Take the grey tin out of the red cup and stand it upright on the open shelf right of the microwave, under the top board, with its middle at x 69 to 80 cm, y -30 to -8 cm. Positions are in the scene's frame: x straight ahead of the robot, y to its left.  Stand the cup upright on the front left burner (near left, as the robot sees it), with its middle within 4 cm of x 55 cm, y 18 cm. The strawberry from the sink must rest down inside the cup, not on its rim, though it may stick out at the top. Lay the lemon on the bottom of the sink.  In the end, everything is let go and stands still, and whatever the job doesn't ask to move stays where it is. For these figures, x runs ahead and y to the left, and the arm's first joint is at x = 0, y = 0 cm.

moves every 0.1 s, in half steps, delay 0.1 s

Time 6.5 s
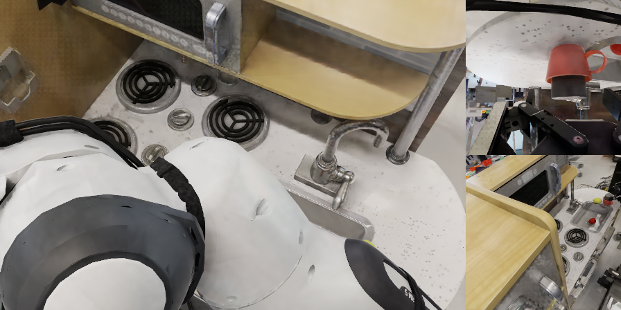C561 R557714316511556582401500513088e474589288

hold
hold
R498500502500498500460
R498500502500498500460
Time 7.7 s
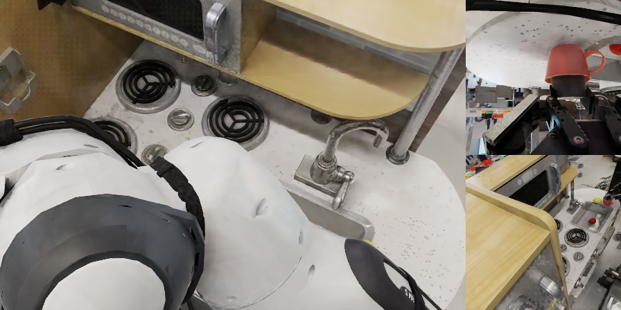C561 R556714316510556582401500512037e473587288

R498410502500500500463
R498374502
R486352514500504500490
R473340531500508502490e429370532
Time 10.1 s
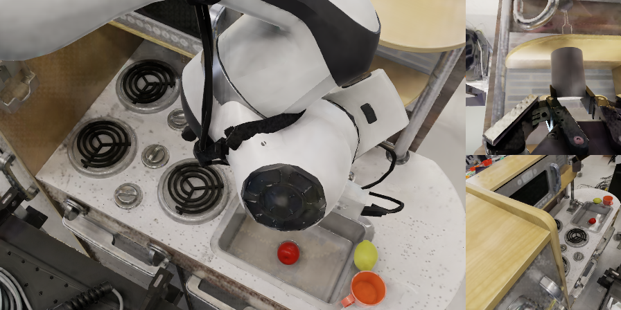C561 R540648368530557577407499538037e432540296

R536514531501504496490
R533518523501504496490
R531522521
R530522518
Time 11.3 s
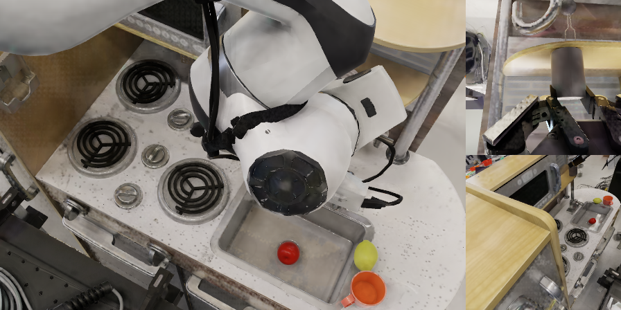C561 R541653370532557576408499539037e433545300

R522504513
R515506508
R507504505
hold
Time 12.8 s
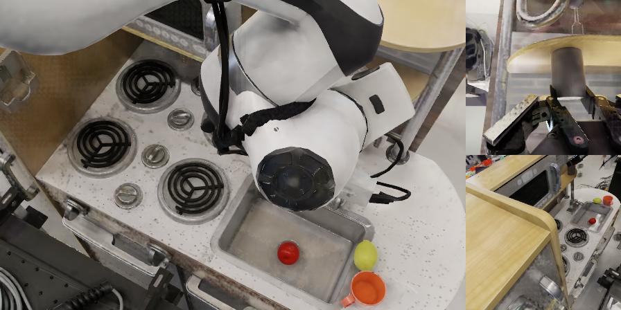C561 R545653372533556576408500539037e434547302

R496500497
R496500497
R496500497
hold
R496500497500500500537
R496500497500500500537
R496500497500500500537
R498496502500500500529
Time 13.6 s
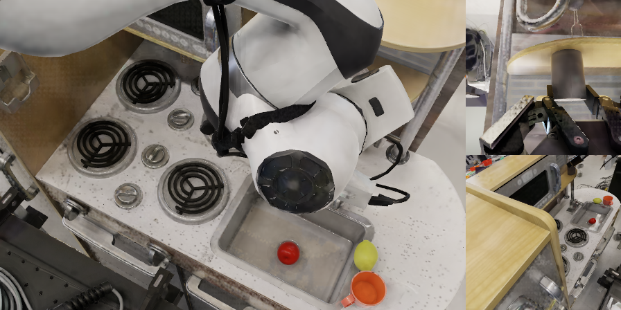C561 R544655371533556576408500540054e434547302

R501492506500500498521
R501490506500500498512
R503490505
R506490503
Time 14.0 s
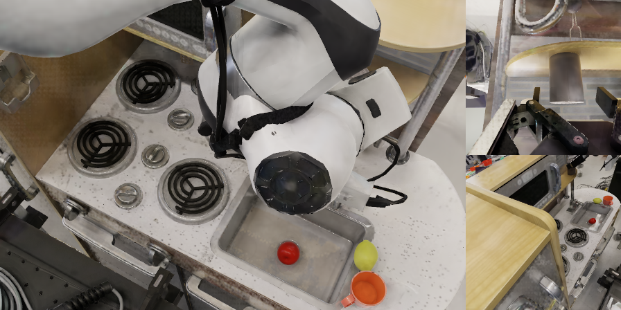C561 R543655372532556576408500539074e434547302

R506492501
R504494501
R504496501
hold
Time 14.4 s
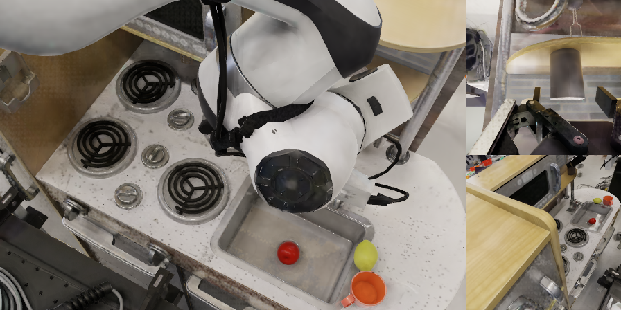C561 R544653372533556576408500539074e434547302

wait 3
R500502498
R491500477
R482498457
R469496433
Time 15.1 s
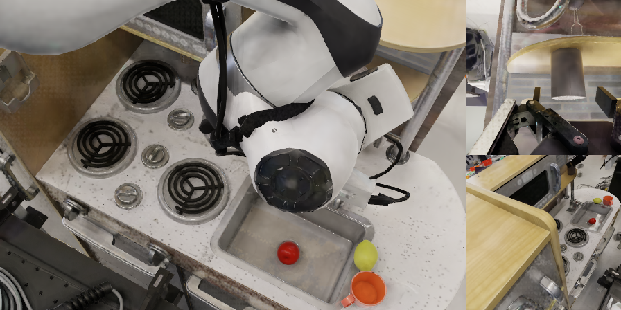C561 R544654369534557575408501540074e434545300

R457490415
R448496408501500504500
R442502409501500506500
R442526423497502510500
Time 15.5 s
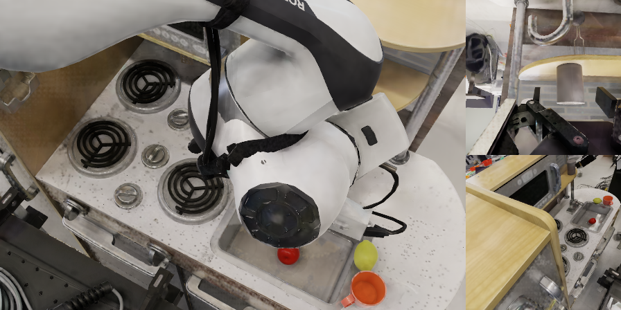C561 R541655356535559573410502543074e433541297

R446546436492506511500
R454568455488508512500
R464582467484510512500
R475594476482514514500
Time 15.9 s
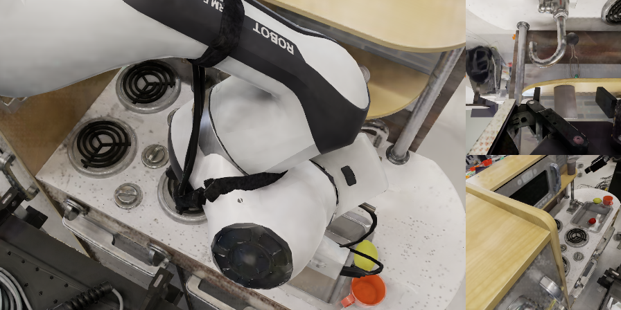C561 R535662349535563569411500545074e432540296

R483604479480516515500
R489612480477518517500
R496614483478518515500
R500614486478518515500
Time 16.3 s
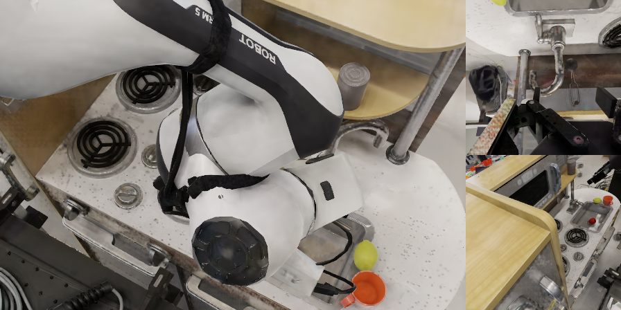C561 R531677345534574558414499551074e432546301

R502614484476516515500
R503614482476514515500
R501616480473512516500
R501616478473508518500
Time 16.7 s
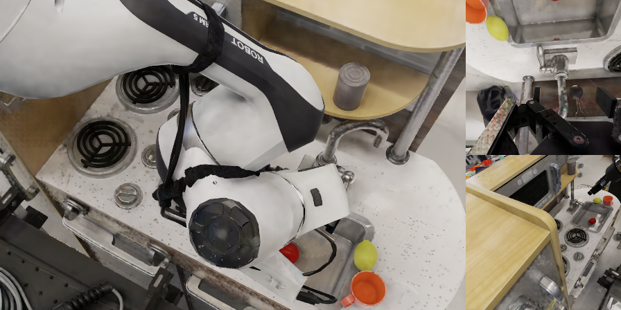C561 R529691342532582547417501555074e433555308

R502616474473506518500
R502614472473502518500
R502608472473500518500
R503586478480500513500
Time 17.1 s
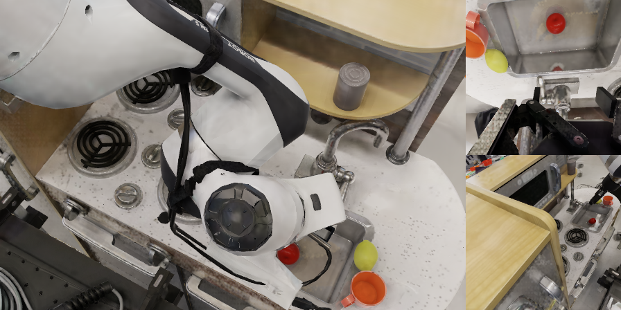C561 R527703339525589537416501554074e435562311

R503576480482500512500
R501568482482498512500
R499562482484498512500
R500558484486498512500
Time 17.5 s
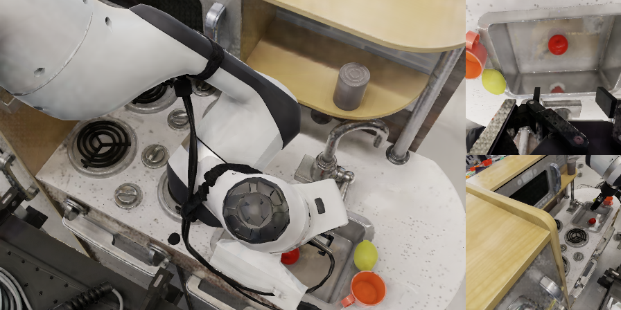C561 R526711336520593530414502551074e437569313

R500550486488500510500
R500546488491502509500
R498544488493502509500
R497542490493502509500
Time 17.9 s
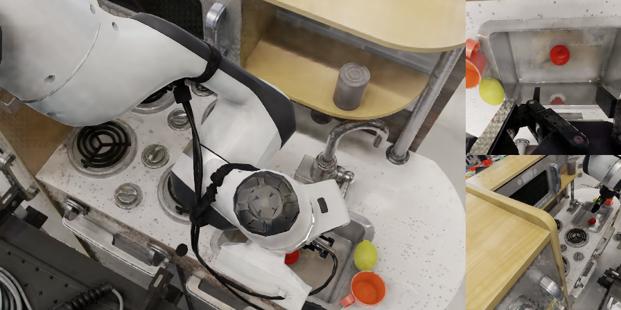C561 R526715335517595525413503549074e437572314

R498542488493502509500
R495542489492502511500
R495538489495502509500
R497534492497502510500
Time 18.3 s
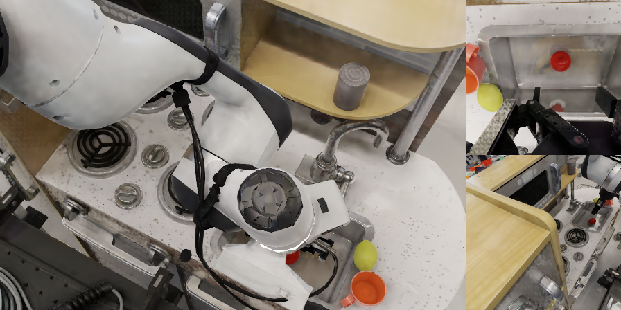C561 R526718334516596522412503547074e437574315

R497528494499504508500
R497526494499504508500
R497524495501504508500
R497522495501504508500
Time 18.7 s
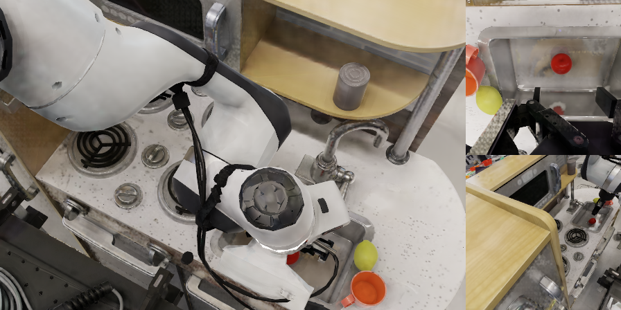C561 R526718334515596522412503547074e438576315

R497520495499504508500
R499514496
R498508500
hold
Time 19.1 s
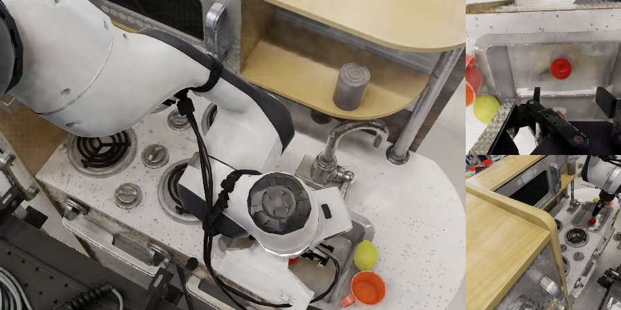C561 R526721333512597521413500549074e439577315

hold
hold
hold
hold
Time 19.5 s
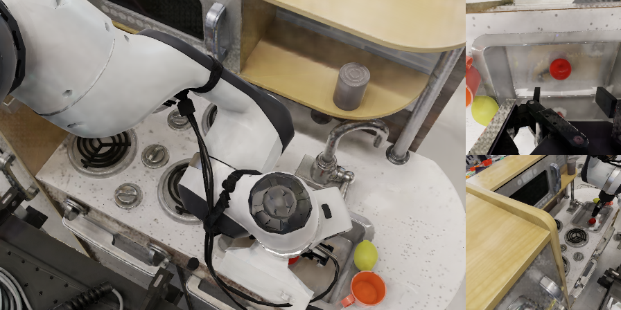C561 R526721334512597521413500549074e439579315

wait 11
R500496498
R500496498
R506522503e506522503
R512582514500500498500e520576505
R513646522e534632505
R513668522e538654501
R516644512e533632499
R522598503
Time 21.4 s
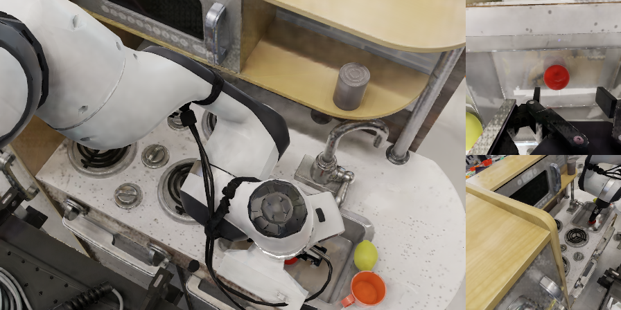C561 R524736336510597521412499548074e441588316

R525554508503504494500
R526524514505504495500
R522514513505504495500
R519514509505504497500
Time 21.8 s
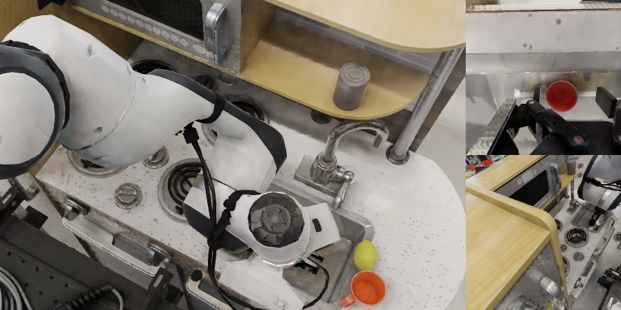C561 R525741336511597521412500548074e442595316

R512516504
R506518499
R503514496
R500508498
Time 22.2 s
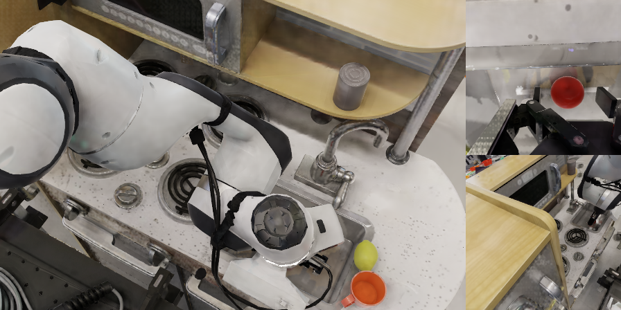C561 R527743336512597522413500550074e444597315

hold
R498496502
R498494502
R498494500
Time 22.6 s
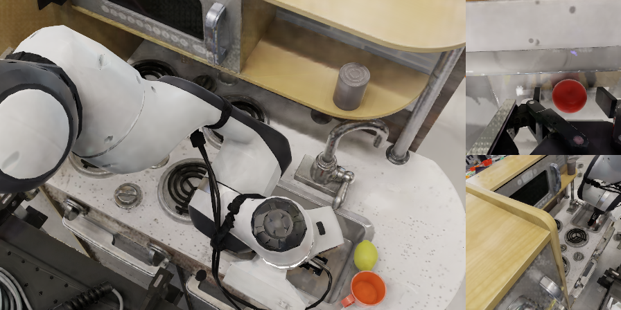C561 R527744337512597522413500549074e444598315

R498494500
R498494500
R498494500
R498494500
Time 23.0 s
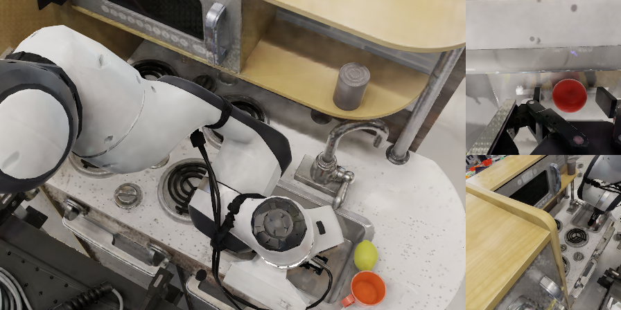C561 R527743337512597522413500549074e444598315

R498494500
R498494500
R498494500
R498496500
R496496497
R497498495
R497498495
R496498497
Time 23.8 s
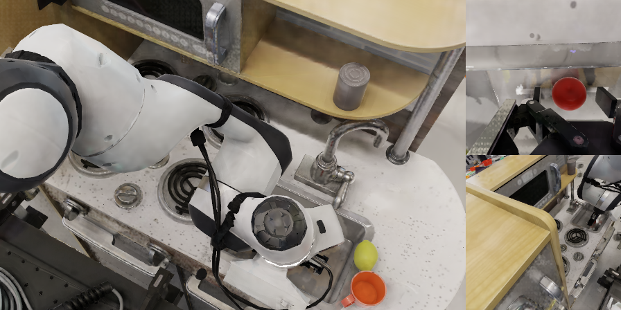C561 R527743337512597522413500549074e444597315

hold
R498500500500500500460
R498500500500500500460
R500500500500500500460
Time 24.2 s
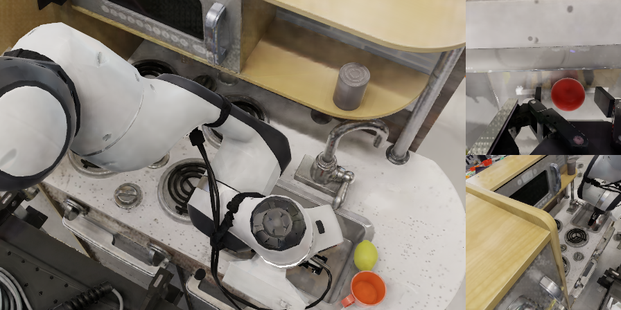C561 R527743337512597522413500549062e444597315

R502500500500500500460
R502500500500500500460
R502498500500500500460
R502478498500500500463
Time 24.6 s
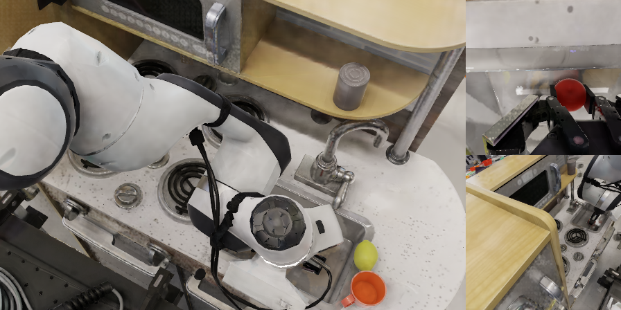C561 R527743337512597522413500549037e444596315

R505456497500500500463
R518420486504498499463
R530390476508496497490
R543374464512494498490
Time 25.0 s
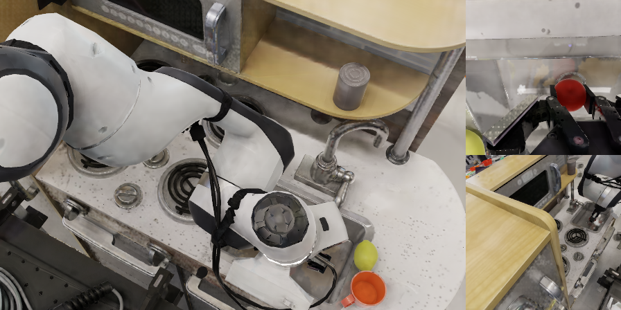C561 R531735335515596521412503548037e444591315

R551366455518492499490
R553380451520492499490
R554396449522492499490
R553420453522492499490
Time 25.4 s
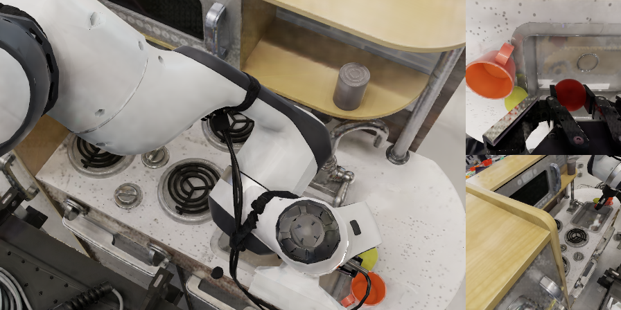C561 R541715326518594529411503545037e447577311

R553438457520492499490
R556454459521490497490
R556466463519490497490
R544480476516492498490
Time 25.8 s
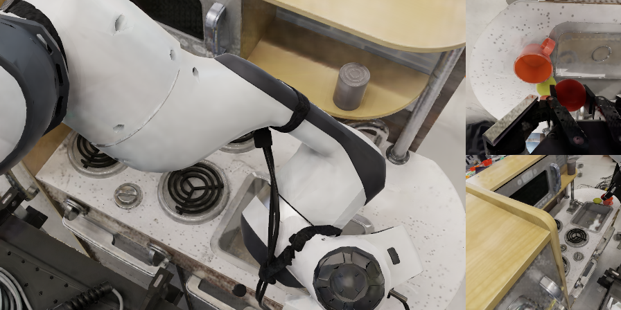C561 R549709319519591536410502543037e452572306

R537500483514494498490
R534514491512494498490
R533522495510494497490
R535526499508494497490
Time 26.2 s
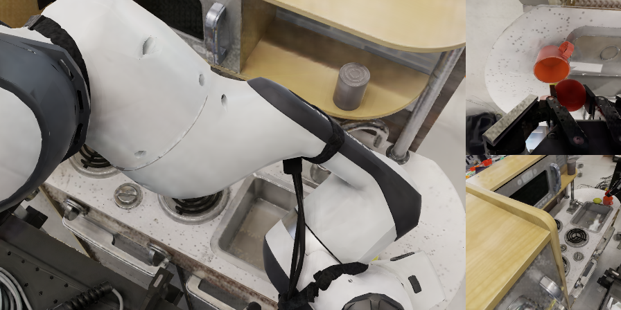C561 R553708314520589542409501541037e457572302

R530534502506496499490
R523538507
R519540511
R517540510
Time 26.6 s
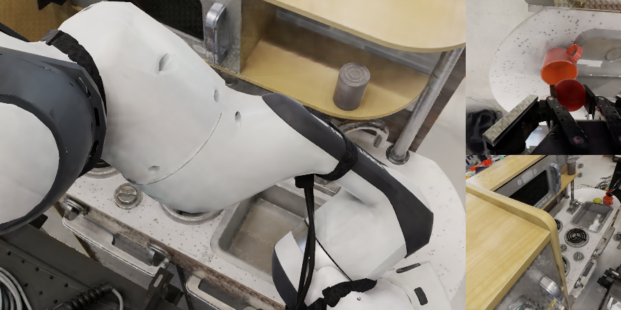C561 R554710313520588543409501540037e458573301

R517540510
R517538508
R519532509
R519526507
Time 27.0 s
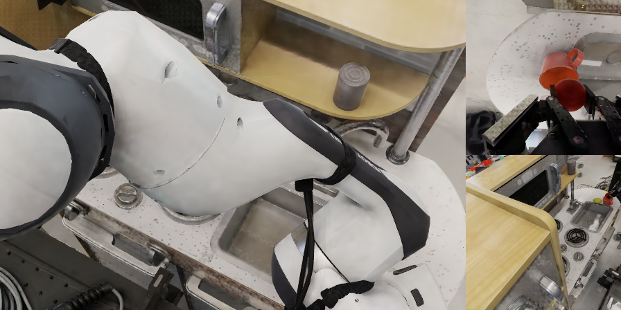C561 R554713314520588543408501540037e459576301

R519520509
R517518508
R515516508
R515518508
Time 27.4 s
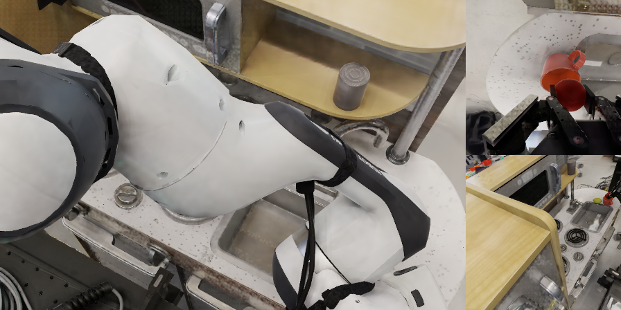C561 R555713314520588543408501540037e460577301

R513516506
R510514503
R506508501
hold
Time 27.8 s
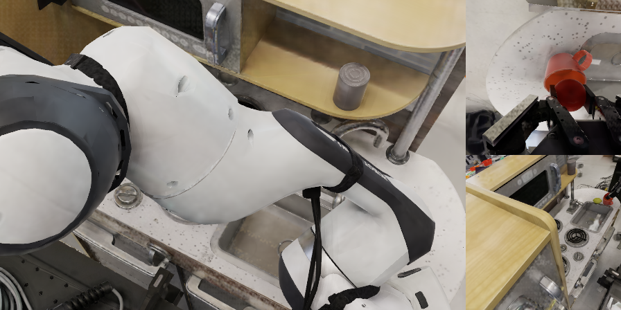C561 R557716314519588544408500540037e461579301

hold
R497496504
R496496501
R496496499
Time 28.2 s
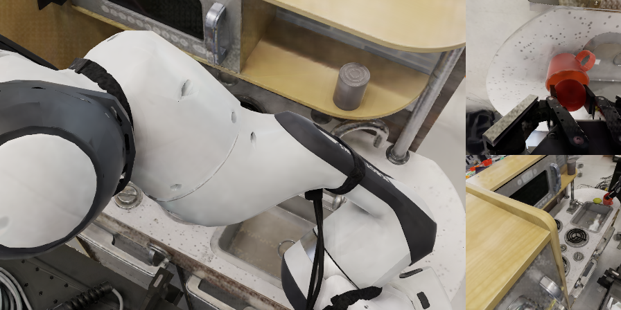C561 R557716315519587545408500539037e462579300

R496496499
R496496499
R496496499
R496496499
R496496499
R496496499
R496496499
R496496497
R496496497
R497496495
R498496498
R498496498
hold
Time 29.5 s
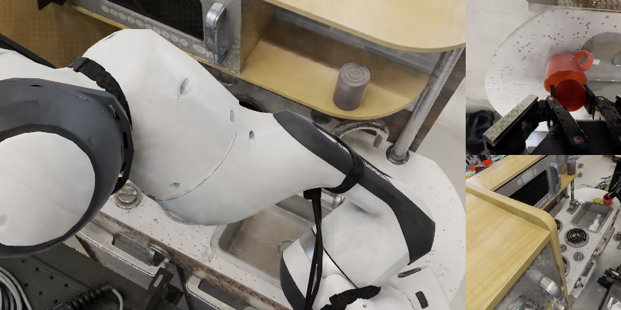C561 R556716315519587545408500539037e461579301

R500498498500500500540
R500500498500500500540
R500502498500500500540
R500504500500500500539
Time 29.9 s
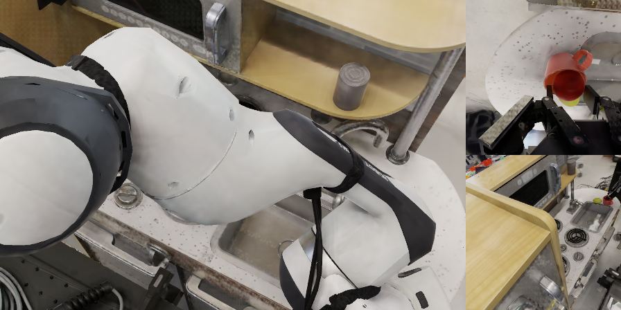C561 R556715315519587545408500540055e461579301

R500514500500500500531
R502522500500500500522
R502528500500500500513
R502532500500498500505
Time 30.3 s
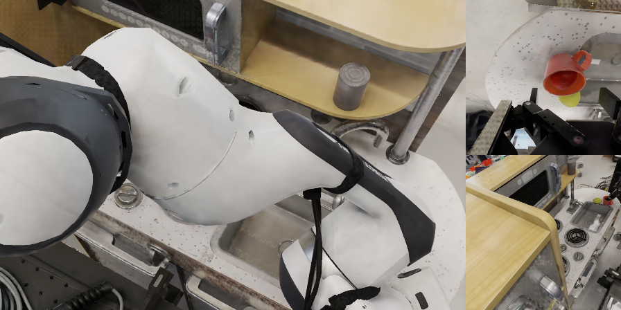C561 R556716314519588544408500540085e461579301

R504536501
R506540501
R508540503
R511540506
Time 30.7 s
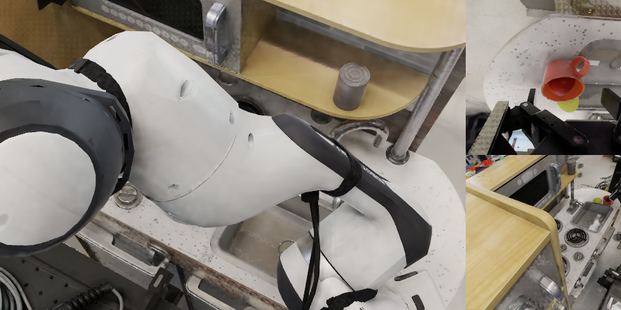C561 R555718314518588544408499539085e461580301

R513536506
R515530506
R517526506
R517522506
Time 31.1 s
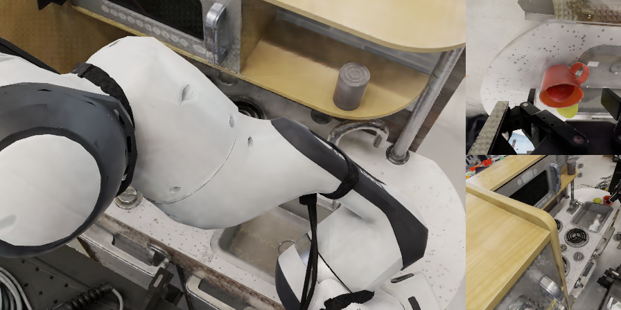C561 R554720314518588543408499539085e462582301

R517520506
R516520504
R510516501
R506510501
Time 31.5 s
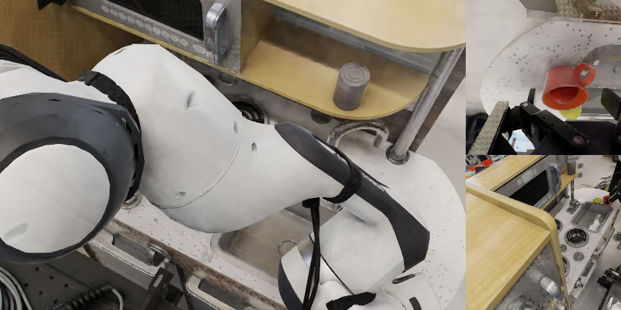C561 R556722314519588545408500539085e463584300

R504502503
R500496502
R498494502
R496494501
